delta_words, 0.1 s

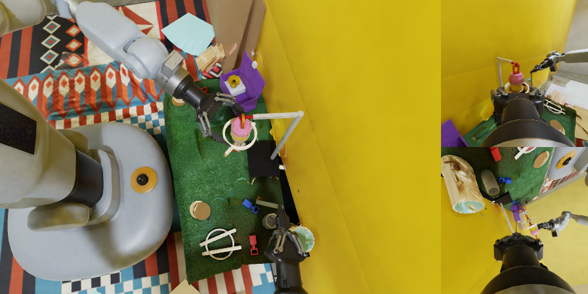R 145 612 71, 2 20 98, -91 -39 10, 1. L 49 596 259, 78 31 -55, -58 1 -82, 88. Camera 848, 0 94 35, 100 0 0

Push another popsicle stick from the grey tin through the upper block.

R right 10 up 4 away 15 tipaway 5 cw 5 tipleft 15 close 1 L right 0 tipaway 0 close 11
